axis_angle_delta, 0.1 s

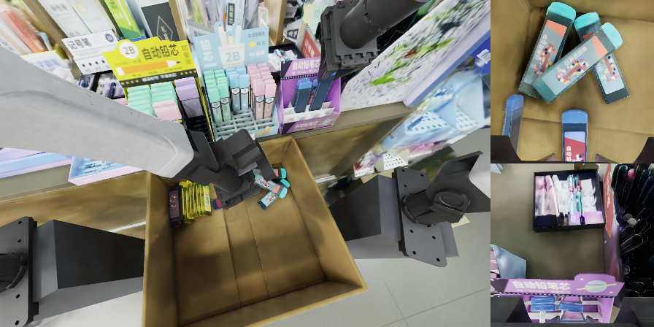R 281 -255 267, 59 3 -80, 5 -100 0, 27. L 123 -11 32, 6 -35 -94, -97 -22 2, 46. Camera -42 -28 519, 48 -7 -88, -14 -99 0

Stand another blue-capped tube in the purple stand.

right position: -0.1 0.2 -0.3; rotation: 0.33 -0.94 -0.08 0.3; gripper: 1.7
left position: -0.1 0.7 -1.1; rotation: 0.87 -0.40 0.29 1.7; gripper: 4.7
